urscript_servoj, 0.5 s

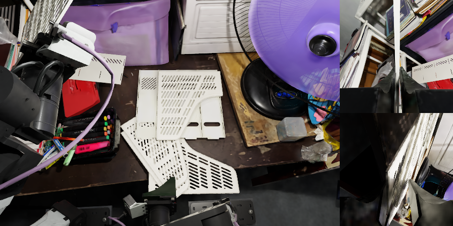R joints 105 105 38 -51 58 33, 97 -71 37, 88 -3 -47, 47 -1 88, 31. L joints -33 63 83 -20 -33 45, 327 153 476, 100 0 -1, -1 -70 -71, 5. Camera 29 -64 821, 37 -2 -93, -5 -100 0
servoj([1.8287, 1.8379, 0.6672, -0.8940, 1.0119, 0.5677]) # right
rq_move(164) # right
servoj([-0.5779, 1.1077, 1.4467, -0.3543, -0.5758, 0.7855]) # left
rq_move(242) # left

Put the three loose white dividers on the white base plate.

servoj([2.1003, 1.6354, 0.6032, -1.3365, 1.0349, 0.7187]) # right
rq_move(255) # right
rq_move(255) # left
